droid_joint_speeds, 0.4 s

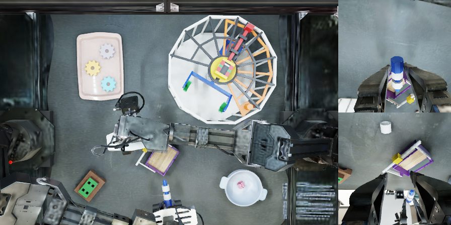R joints -7 47 -48 19 96 74, -12 73 116, -32 -7 -95, 19 -98 1, 37. L joints -22 35 -24 0 80 58, -186 -4 101, 0 1 -100, -17 99 1, 21. Camera 113 0 897, -3 -1 -100, 0 -100 1

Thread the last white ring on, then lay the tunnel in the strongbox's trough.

[-0.06, 0.23, -0.21, -0.07, -0.07, -0.09, 0.39, 0.00, 0.00, 0.00, 0.00, 0.00, 0.00, 1.00]
